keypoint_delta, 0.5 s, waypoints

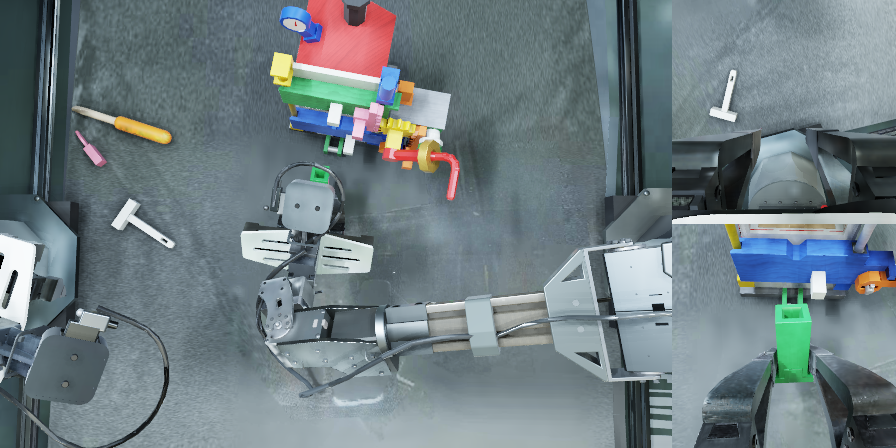R -30 632 87, 10 65 75, 99 0 -12, 22. L -293 496 -50, 2 100 -2, -28 -1 -96, 33. Camera 719, -1 100 8, 100 1 0

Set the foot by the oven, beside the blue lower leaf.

R498522518534501497491501499 L500505500495501500498499508
